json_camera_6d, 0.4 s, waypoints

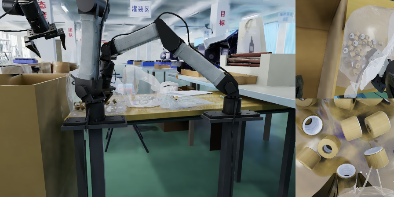R -213 28 898, -25 93 25, 49 -10 87, 24. L -387 -194 821, 8 69 72, 90 -36 25, 97. Camera 220, 0 -98 -19
{"right": {"position": [-0.213, 0.028, 0.898], "rotation": [-0.836, -0.340, 0.431, 0.489, -0.103, 0.866], "gripper": 0.024}, "left": {"position": [-0.387, -0.194, 0.821], "rotation": [-0.426, -0.628, 0.651, 0.901, -0.357, 0.245], "gripper": 0.097}}

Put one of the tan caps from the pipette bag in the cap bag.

{"right": {"position": [-0.213, 0.033, 0.896], "rotation": [-0.847, -0.332, 0.415, 0.468, -0.097, 0.878], "gripper": 0.036}, "left": {"position": [-0.387, -0.194, 0.821], "rotation": [-0.426, -0.628, 0.651, 0.901, -0.357, 0.245], "gripper": 0.098}}
